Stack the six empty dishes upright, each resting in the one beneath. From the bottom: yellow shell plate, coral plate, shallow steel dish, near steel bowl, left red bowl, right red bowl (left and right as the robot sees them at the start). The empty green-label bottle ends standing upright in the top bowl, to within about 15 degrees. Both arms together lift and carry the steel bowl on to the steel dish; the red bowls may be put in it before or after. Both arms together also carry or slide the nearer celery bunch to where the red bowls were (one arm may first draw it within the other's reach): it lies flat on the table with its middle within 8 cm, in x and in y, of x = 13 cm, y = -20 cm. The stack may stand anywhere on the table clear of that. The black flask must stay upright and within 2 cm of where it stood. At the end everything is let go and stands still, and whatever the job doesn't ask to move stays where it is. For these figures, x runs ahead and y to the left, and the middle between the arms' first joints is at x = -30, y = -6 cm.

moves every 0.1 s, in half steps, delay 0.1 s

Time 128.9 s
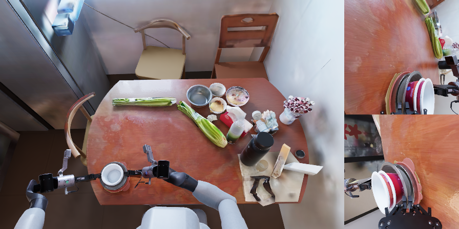C560 R427792326420560507560580501006e549759283 L392793327577558527560420501009e362711246

R500502498500500500513 L500500500500500500510
hold
L504502499
L504502499
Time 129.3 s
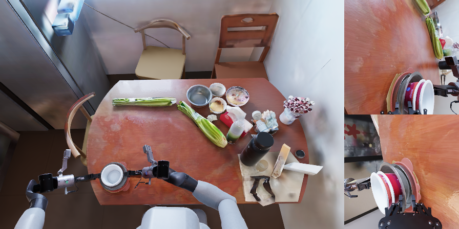C560 R427793326420560507560580501020e550759283 L392793327577558527560420501020e362711246

hold
R514486500 L489488493
R529472498 L475474489
R548438500500500500540e549486510 L452442484500500502540
R559412497500500500540e555484511 L440416480500500502540
R537436509504502500539 L459442491500498502538
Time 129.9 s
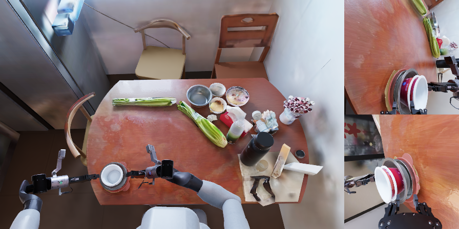C560 R432788324421561506561580500031e554758283 L388787325577558526560420501032e361708244

R511474507504502502520 L484482500500498502519
R502498502502500500509 L498500500500500500508
hold
hold
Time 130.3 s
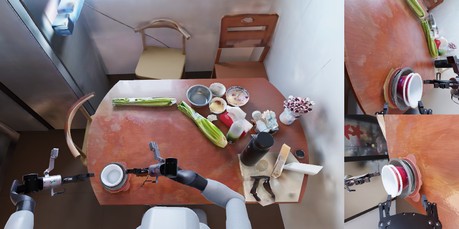C560 R437780325420560507560580501070e559757284 L383780323577558527560420501070e361703242

hold
R503502508e502498502
R508512529508502497500e505492509
R517524561519504492500e510484519
R528536586530504490500e515474528
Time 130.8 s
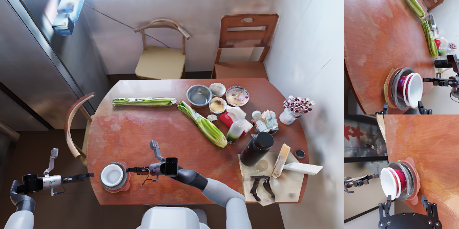C560 R438781329421561511561579504070e559756285 L383780323577558527560420501070e361703243

R541542610536504484500e518466534
R559544628543502479500e521458539
R573538642547498476500e523452541
R592536651550494472500e525446541
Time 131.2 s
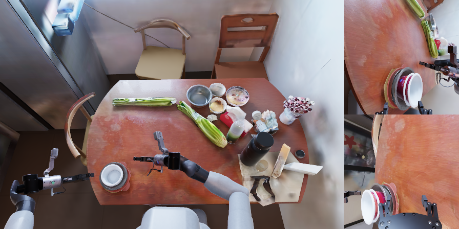C560 R447789351428563529569568524070e563749292 L383780323577558527560420501070e361703243

R610528653550490468500e527440540
R630522651549488462500e530436538
R647512647544488457500e528434534
R660502637538486454500e527434530
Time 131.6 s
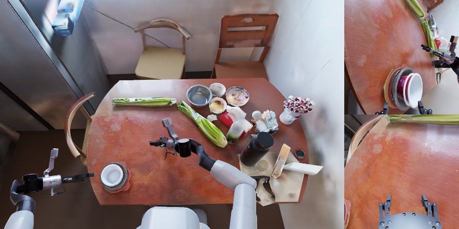C560 R469795381440565546578537550070e568738299 L383780323577558527560420501070e361703243

R668490624532486454500e527434526
R674484608524490455500e526438519
R670478592517492458500e522444515
R656474576513494461500e519450510
